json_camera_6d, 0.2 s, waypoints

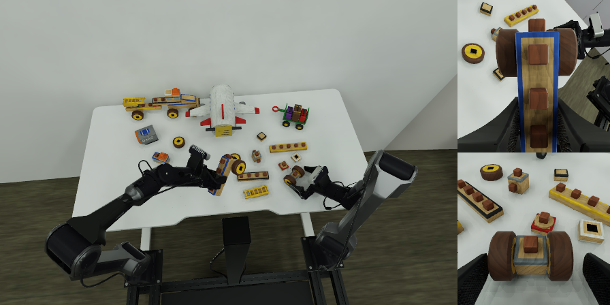R 277 97 1060, -63 -27 73, 68 -64 35, 93. L -29 80 876, 70 7 71, 66 31 -69, 31. Camera 1007, -1 -50 -87
{"right": {"position": [0.277, 0.097, 1.060], "rotation": [-0.374, -0.719, -0.586, 0.684, -0.640, 0.350], "gripper": 0.093}, "left": {"position": [-0.029, 0.080, 0.876], "rotation": [0.273, -0.947, -0.171, 0.656, 0.314, -0.686], "gripper": 0.031}}

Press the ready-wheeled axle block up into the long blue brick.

{"right": {"position": [0.269, 0.097, 1.066], "rotation": [-0.370, -0.722, -0.585, 0.684, -0.638, 0.355], "gripper": 0.094}, "left": {"position": [-0.029, 0.080, 0.876], "rotation": [0.272, -0.947, -0.170, 0.657, 0.312, -0.687], "gripper": 0.000}}
